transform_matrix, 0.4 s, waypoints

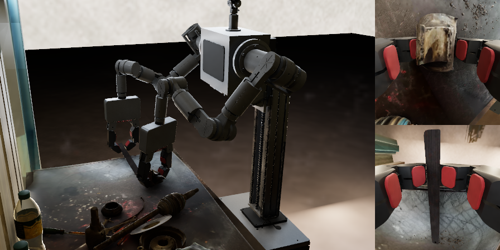R 523 -332 22, 1 -1 -100, -100 -9 -1, 3. L 455 37 22, 7 -15 -99, -89 -46 1, 59. Base. Camera 813 1572 856, -30 -89 -34, -95 32 0
right matrix: 0.091 -0.996 0.006 0.523 -0.996 -0.091 -0.009 -0.332 0.009 -0.005 -1.000 0.022; gripper: 0.003
left matrix: 0.456 -0.887 0.072 0.455 -0.874 -0.462 -0.150 0.037 0.166 0.005 -0.986 0.022; gripper: 0.059
base: 0.000 0.000 0.000

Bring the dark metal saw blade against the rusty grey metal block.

right matrix: 0.065 -0.998 0.010 0.531 -0.998 -0.065 0.018 -0.344 -0.017 -0.011 -1.000 0.012; gripper: 0.000
left matrix: 0.215 -0.976 0.029 0.455 -0.962 -0.217 -0.165 0.038 0.167 0.007 -0.986 0.024; gripper: 0.048
base: 0.000 0.000 -0.001
